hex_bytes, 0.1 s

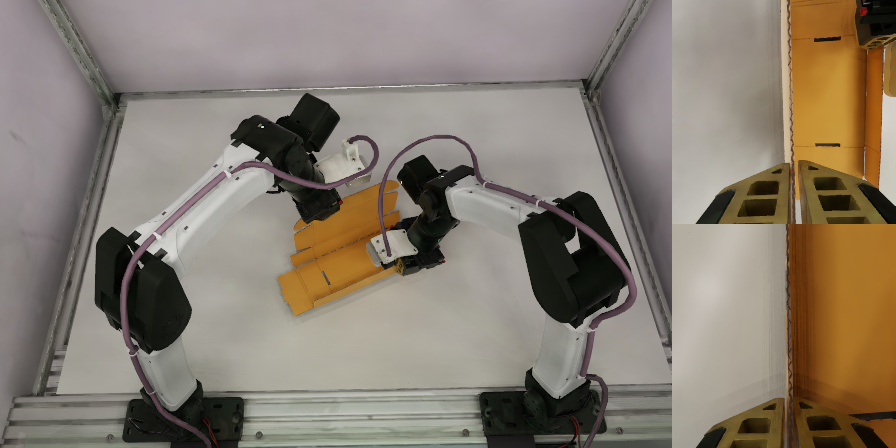R 98 907 408, -37 91 -17, -43 0 90, 1. L -36 763 458, 30 94 15, 43 1 -90, 1. Camera 943, -2 87 48, 100 3 0

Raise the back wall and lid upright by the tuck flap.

7F78008178307FC815FFF8067F98237FC80C7E7FFF
